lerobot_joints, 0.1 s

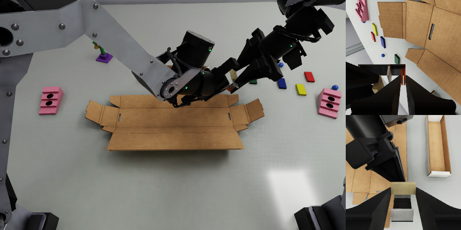R joints 3 108 69 -48 -38 96, 334 -161 101, 1 61 -79, 100 -1 0, 38. L joints -50 123 64 25 5 -66, 331 -136 64, 46 -70 -55, 1 62 -79, 7. Camera -88 8 471, 62 -1 -78, -2 -100 0
{"right_j1.pos": 3.3, "right_j2.pos": 108.2, "right_j3.pos": 69.5, "right_j4.pos": -48.1, "right_j5.pos": -38.0, "right_j6.pos": 95.7, "right_grip.pos": 44, "left_j1.pos": -50.3, "left_j2.pos": 122.7, "left_j3.pos": 64.1, "left_j4.pos": 25.3, "left_j5.pos": 4.5, "left_j6.pos": -65.9, "left_grip.pos": 7}

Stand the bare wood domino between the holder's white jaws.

{"right_j1.pos": 2.7, "right_j2.pos": 109.5, "right_j3.pos": 68.9, "right_j4.pos": -47.1, "right_j5.pos": -38.0, "right_j6.pos": 94.9, "right_grip.pos": 32, "left_j1.pos": -50.3, "left_j2.pos": 122.7, "left_j3.pos": 64.1, "left_j4.pos": 25.3, "left_j5.pos": 4.5, "left_j6.pos": -65.9, "left_grip.pos": 0}
